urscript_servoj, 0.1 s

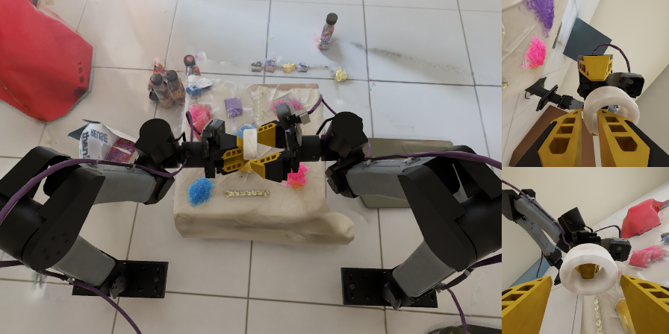R joints 28 109 39 68 -65 29, 273 4 389, -5 100 -2, 86 3 -51, 87. L joints -25 104 30 68 61 -114, 269 28 377, 8 -100 -5, 49 -1 87, 16. Camera 47 6 962, 31 1 -95, 3 -100 0
servoj([0.4881, 1.9081, 0.6763, 1.1818, -1.1318, 0.4987]) # right
rq_move(17) # right
servoj([-0.4305, 1.8152, 0.5224, 1.1822, 1.0569, -1.9893]) # left
rq_move(211) # left

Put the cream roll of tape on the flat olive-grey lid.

servoj([0.4890, 1.9134, 0.7149, 1.1705, -1.1047, 0.4941]) # right
rq_move(19) # right
servoj([-0.4305, 1.8162, 0.5224, 1.1835, 1.0575, -1.9892]) # left
rq_move(255) # left
